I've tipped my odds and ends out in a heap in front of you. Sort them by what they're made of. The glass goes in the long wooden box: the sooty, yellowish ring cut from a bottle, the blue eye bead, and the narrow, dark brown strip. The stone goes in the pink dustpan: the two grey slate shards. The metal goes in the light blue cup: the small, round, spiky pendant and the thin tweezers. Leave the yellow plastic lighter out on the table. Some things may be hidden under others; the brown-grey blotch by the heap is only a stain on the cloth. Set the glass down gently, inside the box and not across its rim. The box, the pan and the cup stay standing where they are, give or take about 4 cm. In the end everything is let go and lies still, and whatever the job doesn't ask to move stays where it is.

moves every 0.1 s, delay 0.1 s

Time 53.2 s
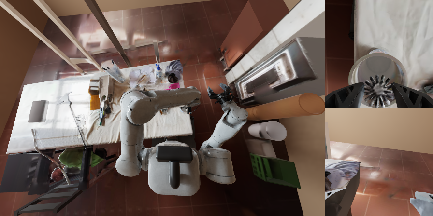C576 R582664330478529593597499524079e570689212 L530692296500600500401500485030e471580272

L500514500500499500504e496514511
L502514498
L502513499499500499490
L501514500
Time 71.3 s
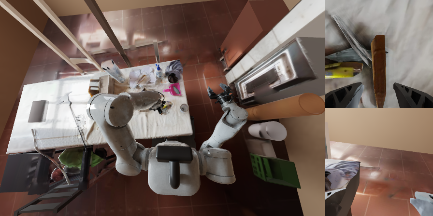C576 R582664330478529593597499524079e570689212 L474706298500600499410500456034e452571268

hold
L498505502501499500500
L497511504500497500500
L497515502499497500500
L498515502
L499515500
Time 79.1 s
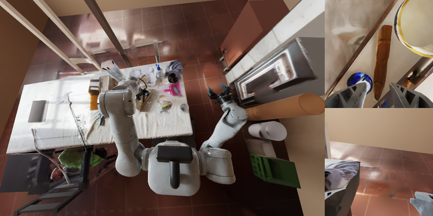C576 R582664330478529593597499524079e570689212 L434704331497599510401498488025e453579275

L498490499503490502500
L498496500
L498499500
L498499500
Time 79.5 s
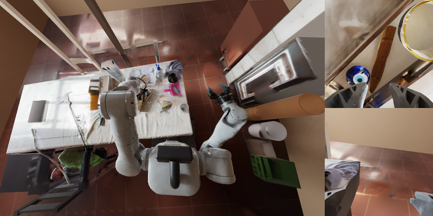C576 R582664330478529593597499524079e570689212 L434701330494599512402497479025e455577273

L498499500
L498498501
L498498501
L498498501
L498498501
L498498501
L498499501
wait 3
L503500502e500500500
L513502507503499498500e501500500
L529504513507498495500e503500500
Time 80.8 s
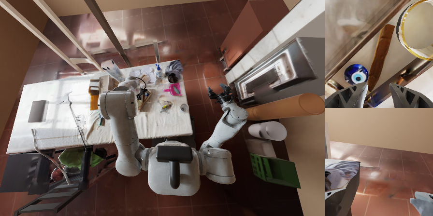C576 R582664330478529593597499524079e570689212 L435701332495599514402498478025e456577273

L541506515509497494500e506500500
L552506516510495493500e508501500
L559505516511493492500e509501500
L563504512511491492500e510501499
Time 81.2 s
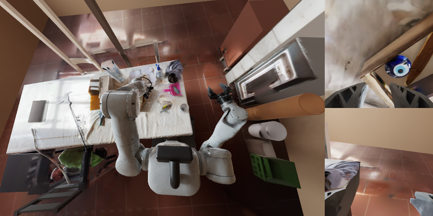C576 R582664330478529593597499524079e570689212 L450703339501596527405509471025e458577273

L563504505510488492500e511501499
L561504496508486492500e512501499
L555504486505484494500e512501498
L549505475502482496500e512501498
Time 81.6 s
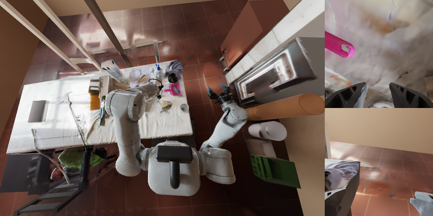C576 R582664330478529593597499524079e570689212 L473704342503591542414524454025e462577272

L543506464499481497500e513501498
L536507454496480499500e513501498
L528507446494481502500e512501497
L523506439492483504500e511501497
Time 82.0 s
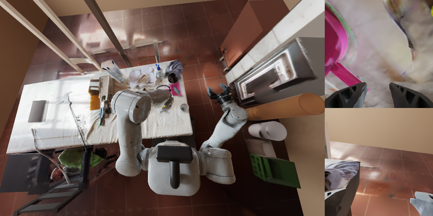C576 R582664330478529593597499524079e570689212 L487706327491591540433524430025e467577271

L517504435490485505500e510501497
L512502435489487505500e508501498
L508500441490489506500e507501498
L505498450492491505500e507501498
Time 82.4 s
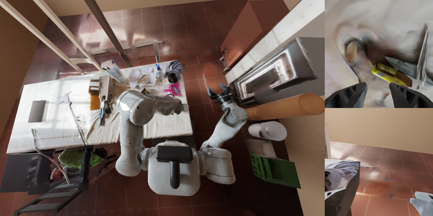C576 R582664330478529593597499524079e570689212 L492707302475594524451509413025e471578270

L504498461494494504500e505500498
L502498476496497503500e503500499
L502499490e501500500
L500500497
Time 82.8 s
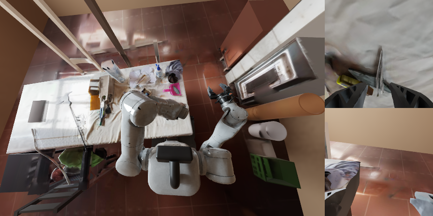C576 R582664330478529593597499524079e570689212 L493706289469594515458500409025e472578270

L500501498
L500501498
L500501498
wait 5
L501505500
L500511500
